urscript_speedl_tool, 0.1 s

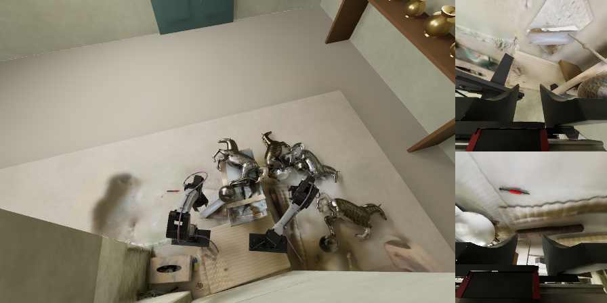R 459 1581 484, -4 99 9, -7 9 -99, 55. L -162 1382 341, -1 100 -3, 82 3 58, 49. Camera 1672, 0 88 47, 100 0 0

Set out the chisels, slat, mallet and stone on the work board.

speedl(in_tool([0.014, -0.007, 0.003, -0.03, 0.03, 0.22]), a=5) # right
rq_move(95) # right
speedl(in_tool([0.027, -0.040, 0.039, 0.06, -0.01, -0.20]), a=5) # left
rq_move(113) # left
